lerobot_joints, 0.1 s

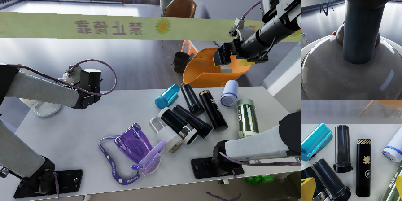R joints -12 77 97 -83 -6 -12, 279 -350 298, 47 1 -88, 3 -100 0, 94. L joints -25 98 40 26 -63 -27, 394 286 122, 74 63 -24, 65 -76 -2, 81. Camera -95 -5 542, 64 -10 -76, -10 -99 5
{"right_j1.pos": -11.7, "right_j2.pos": 77.3, "right_j3.pos": 97.2, "right_j4.pos": -82.5, "right_j5.pos": -6.1, "right_j6.pos": -12.1, "right_grip.pos": 100, "left_j1.pos": -25.3, "left_j2.pos": 97.6, "left_j3.pos": 40.2, "left_j4.pos": 26.2, "left_j5.pos": -62.6, "left_j6.pos": -26.9, "left_grip.pos": 86}

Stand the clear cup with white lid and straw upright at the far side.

{"right_j1.pos": -11.7, "right_j2.pos": 77.3, "right_j3.pos": 97.2, "right_j4.pos": -82.5, "right_j5.pos": -6.1, "right_j6.pos": -12.1, "right_grip.pos": 100, "left_j1.pos": -24.1, "left_j2.pos": 98.5, "left_j3.pos": 39.7, "left_j4.pos": 36.0, "left_j5.pos": -68.6, "left_j6.pos": -23.9, "left_grip.pos": 43}
